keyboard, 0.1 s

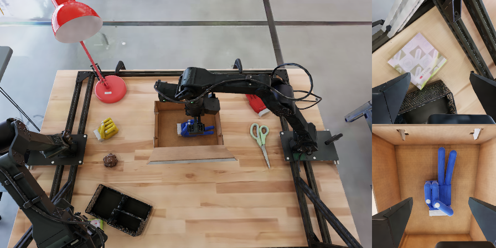R 44 725 339, 10 100 0, 4 -1 -100, 77. L -333 762 -26, -29 96 0, -77 -23 59, 79. Camera 834, 1 92 40, 100 -1 0

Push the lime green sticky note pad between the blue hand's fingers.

R> a1 f2 L> d1 f2 s3 e1
